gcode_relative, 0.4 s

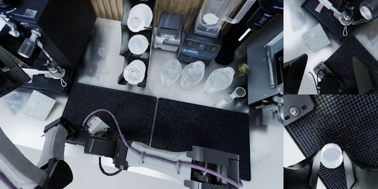R 22 129 40, 27 51 -81, 88 -48 -1, 43. L 118 430 298, 51 52 -69, 71 -70 0, 86. Camera 17 -15 740, 31 7 -95, 21 -98 0

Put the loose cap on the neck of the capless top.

T1 G91 G1 X1.0 Y-1.5 Z11.8 A-0.1 B0.0 C0.0 S0.0
T2 G91 G1 X0.0 Y0.0 Z0.0 A0.0 B0.0 C0.0 S86.8
